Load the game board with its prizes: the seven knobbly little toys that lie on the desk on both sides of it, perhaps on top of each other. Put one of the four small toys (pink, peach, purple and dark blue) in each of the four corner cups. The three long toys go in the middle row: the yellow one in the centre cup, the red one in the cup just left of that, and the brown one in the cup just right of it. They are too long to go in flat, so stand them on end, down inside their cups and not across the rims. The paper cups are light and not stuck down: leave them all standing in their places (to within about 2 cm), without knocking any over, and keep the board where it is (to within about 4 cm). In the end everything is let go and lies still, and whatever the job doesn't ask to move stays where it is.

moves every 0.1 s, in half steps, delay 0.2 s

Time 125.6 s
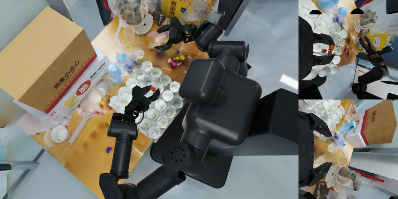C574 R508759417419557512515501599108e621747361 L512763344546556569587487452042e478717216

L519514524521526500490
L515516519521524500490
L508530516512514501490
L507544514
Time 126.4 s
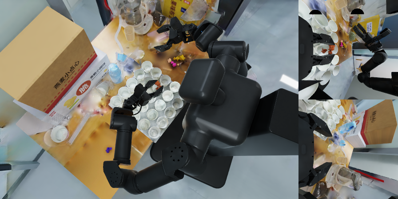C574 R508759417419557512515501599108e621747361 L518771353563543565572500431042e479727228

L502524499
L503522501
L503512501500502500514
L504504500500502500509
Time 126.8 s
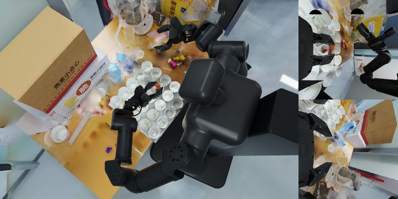C574 R508759417419557512515501599108e621747361 L518777353563543565572500431042e481729229

L503490501500500500507
L503480501
L500456500
L498436501
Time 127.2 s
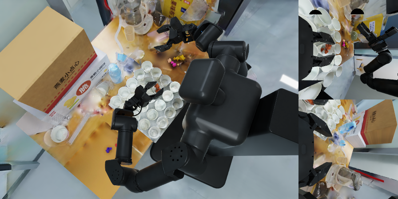C574 R508759417419557512515501599108e621747361 L519777353563543565572499430050e480729229

L498430501503502501494
L498434501503502501494
L498462501
L498486501
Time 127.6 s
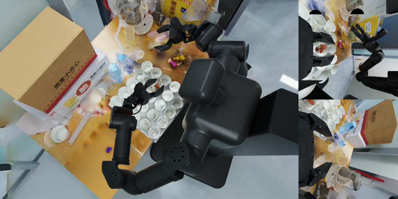C574 R508759417419557512515501599108e621747361 L519765353564542565572499430047e478725228

hold
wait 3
L491502487500504509500e495488491
L465506446501516531500e485458472
L431508399498530556500e477422449
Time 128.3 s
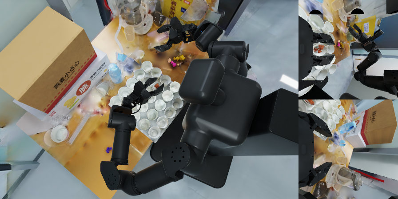C574 R508759417419557512515501599108e621747361 L518762352563543564571500430044e477722226

L402508366494538569500e482400432
L394504355487538570500e494400429
L402502371484528560500e508418437
L435496416488516538500e510450459
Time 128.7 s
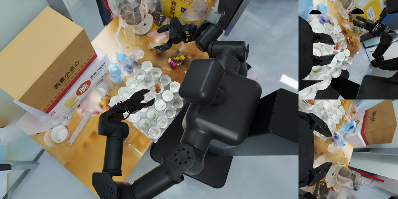C574 R508759417419557512515501599108e621747361 L503764329553569548548522415044e474708216

L476496467494508514500e505480484
L497498495
hold
hold
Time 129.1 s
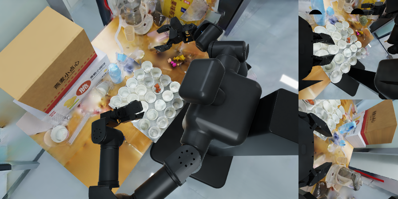C574 R508759417419557512515501599108e621747361 L492764315540583538533525409044e475698208

hold
L494508489497502504500e503498496
L474528464491504514500e504492491
L452548430483508527500e509484482
L433560404474512536500e510478477
L425558388469514539500e512476476
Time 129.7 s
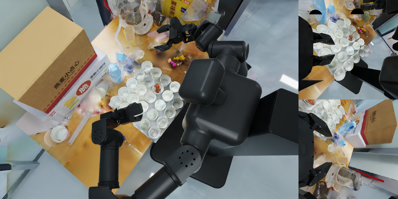C574 R508759417419557512515501599108e621747361 L488768310534588533528523407044e476697207

L420550384468514537500e514478475
L426538390470512534500e515482476
L441524409476508527500e514486479
L466512444485504515500e509492486
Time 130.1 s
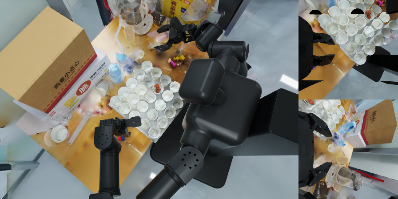C574 R508759417419557512515501599108e621747361 L472780287509599509514508401044e478693203

L489504479494502506500e504496495
L497500495
hold
hold
